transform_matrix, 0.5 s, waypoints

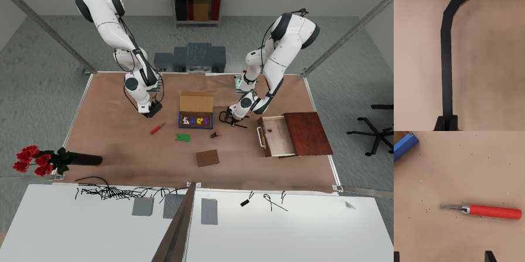R 434 -320 222, 0 0 -100, 76 -65 0, 81. L 449 339 65, -1 -1 -100, -96 28 0, 9. Camera 854 35 1063, -31 -2 -95, -2 100 -1
right matrix: 0.651 0.759 -0.002 0.434 0.759 -0.651 0.003 -0.320 0.001 -0.004 -1.000 0.222; gripper: 0.081
left matrix: -0.278 -0.961 -0.006 0.449 -0.961 0.278 -0.006 0.339 0.008 0.004 -1.000 0.065; gripper: 0.009

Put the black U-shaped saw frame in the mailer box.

right matrix: 0.651 0.759 0.000 0.434 0.759 -0.651 0.002 -0.320 0.002 -0.002 -1.000 0.221; gripper: 0.080
left matrix: -0.205 -0.979 -0.002 0.452 -0.979 0.205 0.000 0.297 0.001 0.002 -1.000 0.117; gripper: 0.000
